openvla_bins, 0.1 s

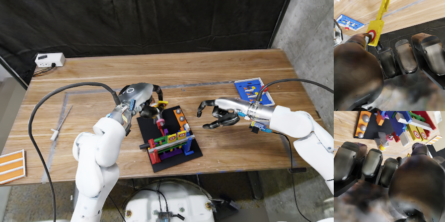R 126 35 746, -72 56 42, 31 79 -53, 36, tips -20 -143 240, -18 -187 241, 3 -143 142, 23 -147 143, 40 -148 124. L -14 -27 699, 50 22 84, -22 -90 37, 6, tips -38 158 227, -39 172 227, -19 151 138, 1 153 133, 18 163 120. Camera 875, 0 -55 -83

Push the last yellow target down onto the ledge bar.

128 128 128 128 128 128 102 128 128 128 128 128 128 128 128 128 128 128 128 128 128 128 126 134 123 124 133 115 0 128 128 128 128 128 128 128 128 128 128 128 128 128 128 128
